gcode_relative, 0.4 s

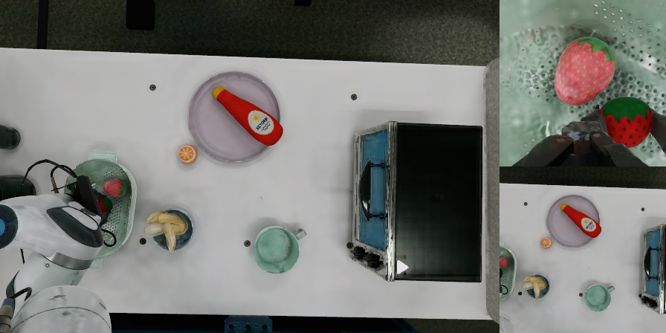R 424 411 36, 0 -2 -100, -93 -37 1, 36. Camera 504 28 935, 4 -2 -100, 2 -100 3

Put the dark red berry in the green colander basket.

G91 G1 X0.0 Y0.5 Z0.7 A0.1 B-0.1 C-0.1 S0.4
